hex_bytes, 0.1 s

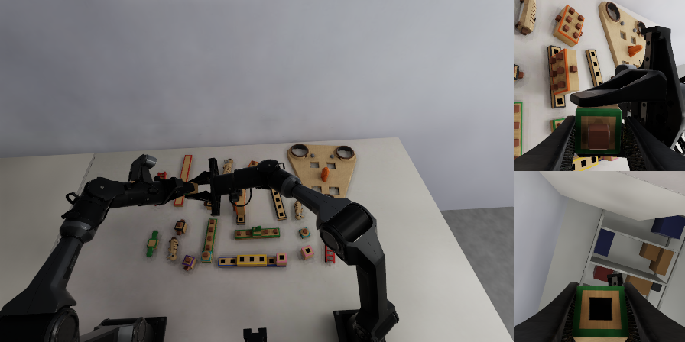R -203 619 418, -97 22 -3, 9 29 -95, 31. L -212 597 408, 62 60 50, 74 -66 -12, 35. Camera 887, -2 79 62, 100 3 0

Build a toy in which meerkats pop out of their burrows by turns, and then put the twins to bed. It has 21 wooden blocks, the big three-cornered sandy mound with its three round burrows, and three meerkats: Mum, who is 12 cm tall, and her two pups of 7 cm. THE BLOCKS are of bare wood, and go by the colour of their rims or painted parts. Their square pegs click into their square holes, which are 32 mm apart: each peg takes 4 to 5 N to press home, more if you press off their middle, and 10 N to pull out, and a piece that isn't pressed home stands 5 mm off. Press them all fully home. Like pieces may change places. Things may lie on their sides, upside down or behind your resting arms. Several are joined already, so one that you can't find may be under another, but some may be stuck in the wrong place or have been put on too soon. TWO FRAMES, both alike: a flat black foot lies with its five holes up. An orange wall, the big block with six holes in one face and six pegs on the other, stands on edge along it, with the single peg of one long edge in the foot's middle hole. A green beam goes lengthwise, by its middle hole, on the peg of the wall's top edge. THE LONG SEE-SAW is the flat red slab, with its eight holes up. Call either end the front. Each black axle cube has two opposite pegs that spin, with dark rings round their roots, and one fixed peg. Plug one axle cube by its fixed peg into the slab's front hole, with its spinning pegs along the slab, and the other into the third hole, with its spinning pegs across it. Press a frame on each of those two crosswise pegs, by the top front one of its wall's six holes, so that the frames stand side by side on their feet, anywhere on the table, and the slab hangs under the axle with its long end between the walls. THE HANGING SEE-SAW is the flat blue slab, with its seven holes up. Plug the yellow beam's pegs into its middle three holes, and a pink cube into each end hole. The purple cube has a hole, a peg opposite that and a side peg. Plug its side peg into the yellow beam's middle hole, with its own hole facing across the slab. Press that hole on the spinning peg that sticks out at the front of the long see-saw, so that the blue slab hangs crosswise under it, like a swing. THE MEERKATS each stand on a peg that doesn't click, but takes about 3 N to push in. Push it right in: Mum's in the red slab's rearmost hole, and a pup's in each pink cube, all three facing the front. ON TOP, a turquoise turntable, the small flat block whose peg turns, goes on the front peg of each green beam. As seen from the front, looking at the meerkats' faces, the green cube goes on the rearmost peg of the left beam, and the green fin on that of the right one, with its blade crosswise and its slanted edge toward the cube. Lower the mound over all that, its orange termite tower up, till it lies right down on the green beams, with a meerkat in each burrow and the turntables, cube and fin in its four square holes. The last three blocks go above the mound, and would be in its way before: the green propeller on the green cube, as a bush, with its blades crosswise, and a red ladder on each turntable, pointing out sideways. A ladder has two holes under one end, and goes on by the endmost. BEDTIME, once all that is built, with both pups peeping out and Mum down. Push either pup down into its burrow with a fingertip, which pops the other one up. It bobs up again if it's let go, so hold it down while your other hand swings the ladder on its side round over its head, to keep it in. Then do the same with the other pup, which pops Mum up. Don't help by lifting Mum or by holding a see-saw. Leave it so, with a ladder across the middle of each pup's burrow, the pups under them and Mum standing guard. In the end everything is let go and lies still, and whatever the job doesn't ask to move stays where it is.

7F87FB7FA800800800FFF8037FB7FC800800800FFF
